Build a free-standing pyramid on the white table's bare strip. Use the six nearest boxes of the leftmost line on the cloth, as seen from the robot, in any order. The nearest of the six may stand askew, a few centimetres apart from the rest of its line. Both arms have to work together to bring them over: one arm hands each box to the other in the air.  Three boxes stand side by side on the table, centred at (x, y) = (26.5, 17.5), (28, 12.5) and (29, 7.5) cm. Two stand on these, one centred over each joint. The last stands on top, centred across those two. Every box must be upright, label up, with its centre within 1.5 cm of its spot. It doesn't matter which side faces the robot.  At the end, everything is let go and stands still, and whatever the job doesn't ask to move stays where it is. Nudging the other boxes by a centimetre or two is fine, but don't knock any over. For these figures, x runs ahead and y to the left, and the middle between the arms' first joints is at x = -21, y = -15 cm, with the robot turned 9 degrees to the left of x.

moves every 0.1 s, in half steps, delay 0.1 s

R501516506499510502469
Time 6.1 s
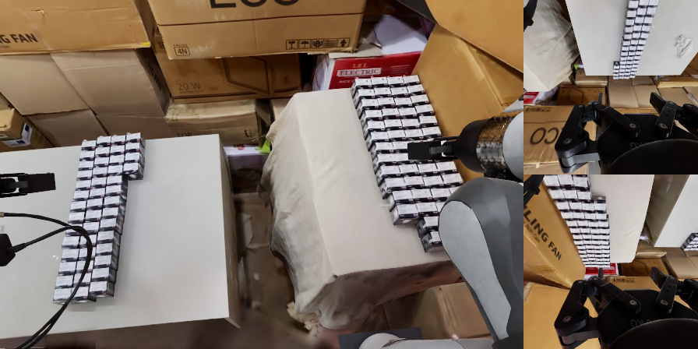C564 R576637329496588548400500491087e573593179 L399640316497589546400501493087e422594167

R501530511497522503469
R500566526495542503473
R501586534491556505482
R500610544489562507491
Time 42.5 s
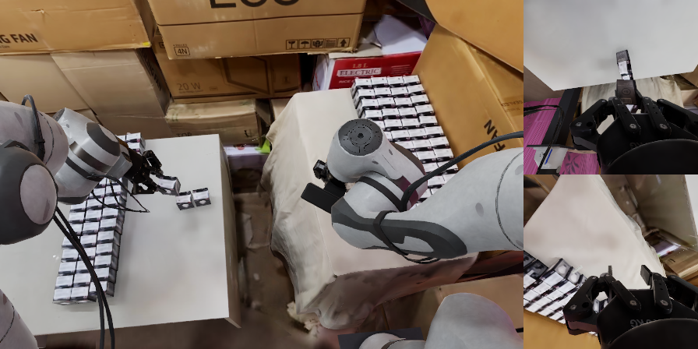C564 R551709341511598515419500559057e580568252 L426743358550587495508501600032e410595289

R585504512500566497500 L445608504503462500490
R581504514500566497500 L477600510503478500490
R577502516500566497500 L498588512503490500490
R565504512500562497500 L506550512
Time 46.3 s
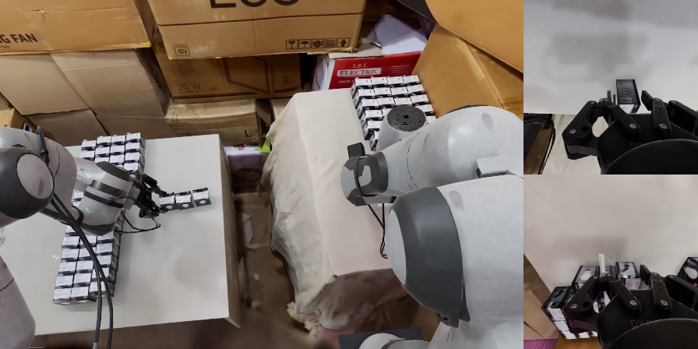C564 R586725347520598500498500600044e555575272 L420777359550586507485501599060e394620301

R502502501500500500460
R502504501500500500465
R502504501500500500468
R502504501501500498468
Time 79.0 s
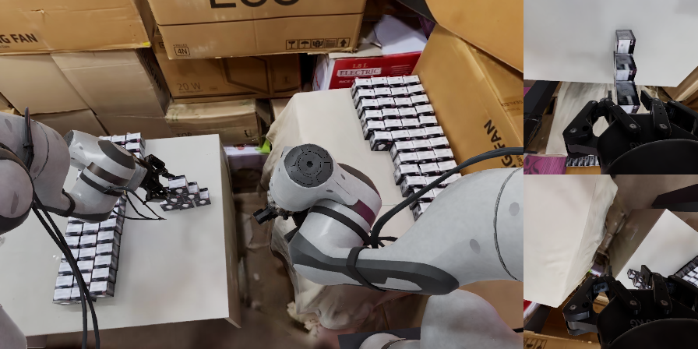C564 R509700323491599515416501446057e585568250 L433748361549587508485500599060e403597290

hold
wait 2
L488466498
L475434496
L453390488
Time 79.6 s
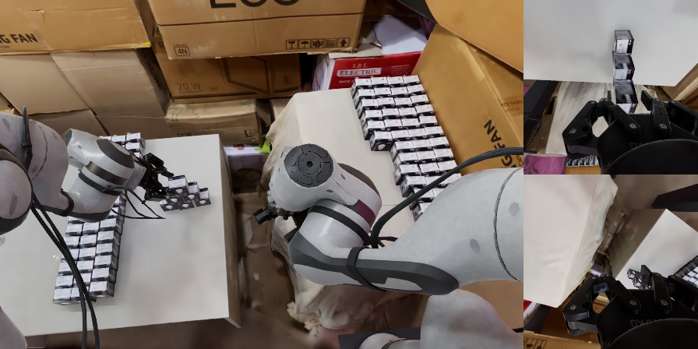C564 R509700323491599515416501446057e585568250 L432744361549587508484499599060e403595288

L438378481
L450412485
L469450488
L492492494
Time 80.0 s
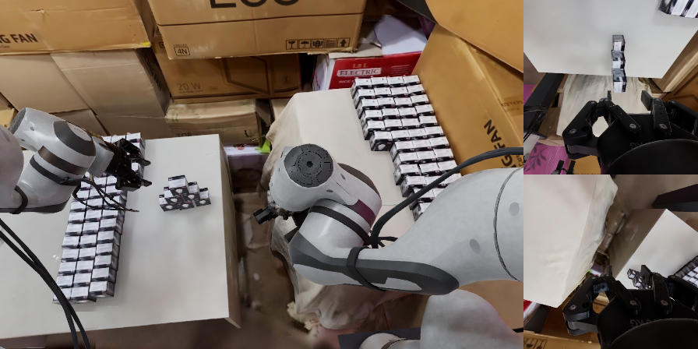C564 R509700323491599515416501446057e585568250 L422723359550586508485499599060e405582274

hold
hold
hold
hold
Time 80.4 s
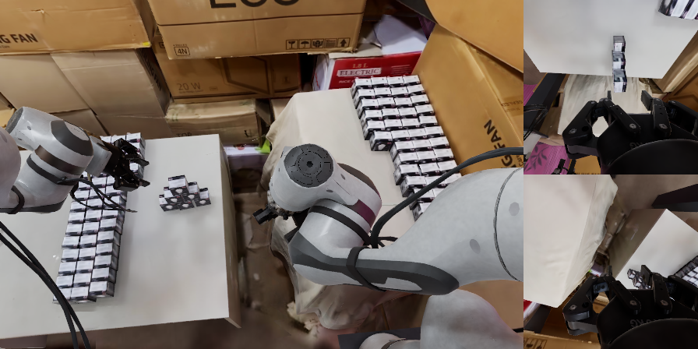C564 R509700323491599515416501446057e585568250 L421723359550586508485500599060e405582274

hold
hold
hold
hold
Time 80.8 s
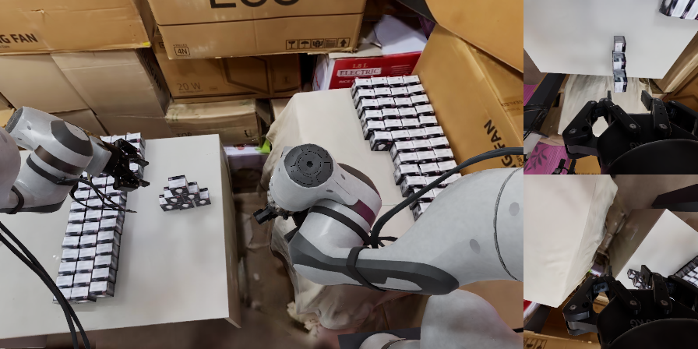C564 R509700323491599515416501446057e585568250 L421723359550587508485500599060e405582274

hold
hold
hold
hold
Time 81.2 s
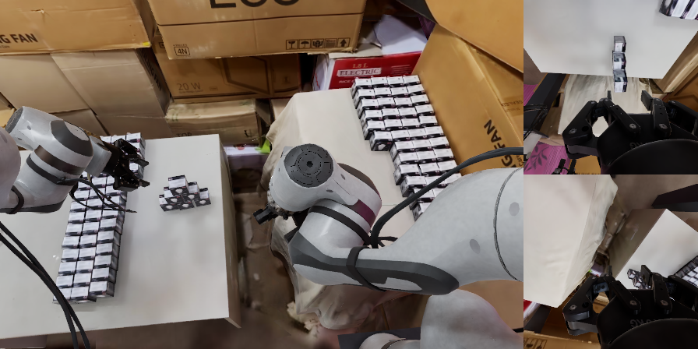C564 R509700323491599515416501446057e585568250 L421723359550587508485500599060e405582274

hold
hold
hold
hold
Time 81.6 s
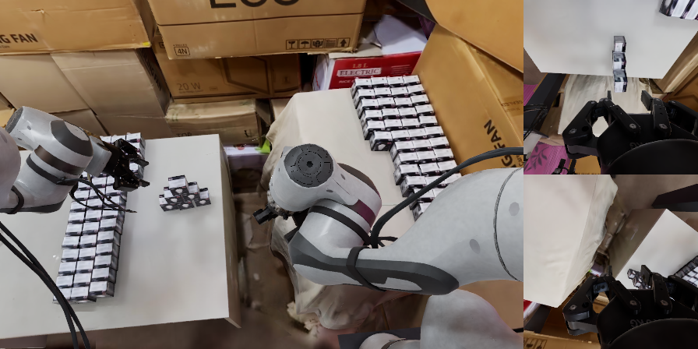C564 R509700323491599515416501446057e585568250 L421723359550587508485500599060e405582274

done
